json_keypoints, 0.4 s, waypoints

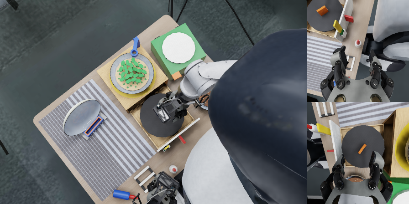R 263 -17 123, 0 53 -85, 99 -11 -7, 77. L 66 155 132, 18 -69 -70, -97 -26 0, 64. Camera 176 135 1134, 15 -13 -98, -65 -76 0
{"right": {"points": [263.8, -79.9, 224.6, 215.1, -11.3, 126.2, 311.6, -21.9, 119.2]}, "left": {"points": [44.1, 237.4, 216.8, 25.5, 144.3, 132.1, 107.2, 165.8, 132.5]}}

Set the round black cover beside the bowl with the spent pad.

{"right": {"points": [280.7, -80.9, 224.4, 230.2, -19.1, 122.4, 327.8, -16.3, 122.4]}, "left": {"points": [44.3, 237.5, 216.5, 24.9, 144.2, 131.8, 108.0, 166.1, 132.3]}}
